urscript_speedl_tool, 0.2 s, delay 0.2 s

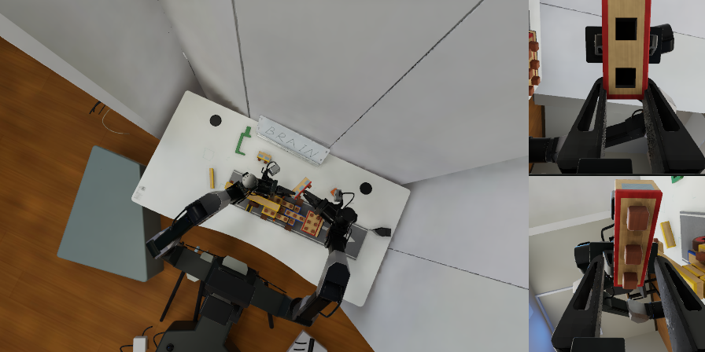R 174 1206 51, -72 18 67, 2 97 -24, 46. L 112 1210 54, 96 -6 -26, 0 -97 24, 31. Camera 1430, 0 99 11, 100 0 0

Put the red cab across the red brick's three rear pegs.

speedl(in_tool([0.001, 0.001, 0.033, 0.00, 0.00, 0.00]), a=5) # right
rq_move(138) # right
speedl(in_tool([0.000, 0.000, 0.000, 0.00, 0.00, 0.00]), a=5) # left
rq_move(254) # left
